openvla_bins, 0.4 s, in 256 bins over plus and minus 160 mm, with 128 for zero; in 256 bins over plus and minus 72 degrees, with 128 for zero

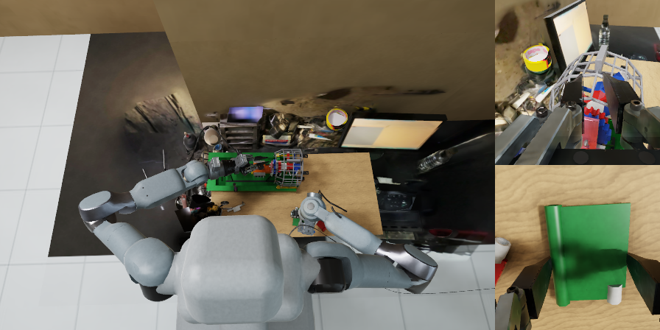R 256 251 1278, 2 28 96, -99 -15 7, 64. L 79 -21 1114, 95 -18 25, 26 92 -30, 18. Camera 1460, -1 -29 -96

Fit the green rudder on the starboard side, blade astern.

128 128 128 128 128 128 125 40 149 113 125 124 91 44
